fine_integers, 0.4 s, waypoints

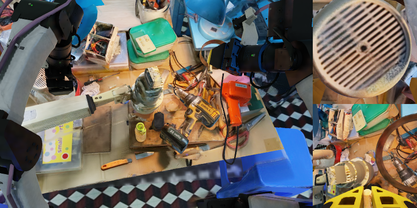R 360 -180 282, 48 54 -69, 7 -81 -58, 8. L 407 239 176, 10 34 -93, 97 17 16, 94. Camera 53 4 734, 40 -7 -92, -7 -100 4
36013,-17963,28173,-24364,1175,-6527,784,40677,23908,17646,-18720,-22839,-5005,9364

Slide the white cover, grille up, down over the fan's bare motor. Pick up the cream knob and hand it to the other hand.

36066,-17655,28898,-24184,989,-6795,0,40484,25669,16213,-18279,-22398,-5237,9439
